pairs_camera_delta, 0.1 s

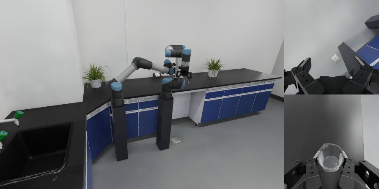R 504 -289 2118, 62 51 60, 48 35 -80, 42. L 397 -128 1417, -1 92 38, -91 -17 38, 85. Camera 757, 0 -92 -39

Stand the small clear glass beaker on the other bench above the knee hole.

R: position x=+41 y=+48 z=+68 rotation rx=+0.0 ry=-0.8 rz=-0.3 grip=-40 | L: position x=+0 y=+0 z=+0
